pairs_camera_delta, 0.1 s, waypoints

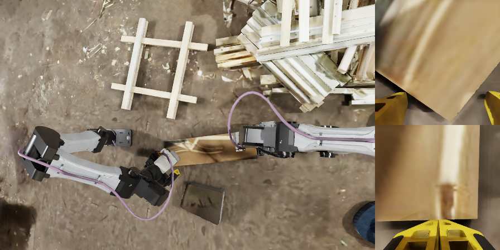R 243 48 831, -2 9 100, -12 -99 8, 0. L -69 149 922, 50 -18 85, 66 71 -23, 68. Camera 883, -29 -5 -96

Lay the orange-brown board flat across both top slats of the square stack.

R: position x=-32 y=+4 z=-9 rotation rx=-1.5 ry=-8.6 rz=+0.5 | L: position x=+15 y=+0 z=-19 rotation rx=-0.2 ry=+5.0 rz=-1.0 grip=-9
